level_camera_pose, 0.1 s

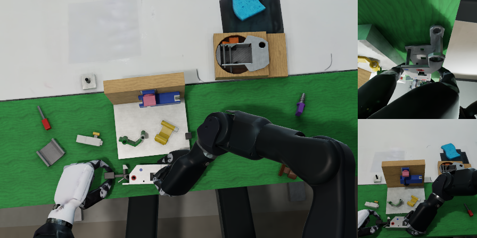R -41 1190 27, -69 70 15, -10 12 -99, 45, tips 6 90 174, 8 152 188, -6 94 121, -25 98 124, -43 98 120. L -159 1192 22, 70 71 10, -8 -6 99, 15, tips 4 119 162, 5 160 167, 14 113 108, 34 116 106, 51 119 104. Camera 1218, 0 99 13, 100 0 0
R490798257431570515490512401045t500500500i500500500m500500500r500500500l500500500 L460798255570571510492494599015t500500500i500500500m500500500r500500500l500500500

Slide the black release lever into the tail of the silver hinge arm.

R490798257431570515490512401000 L461798255570571510492494599000i500501500
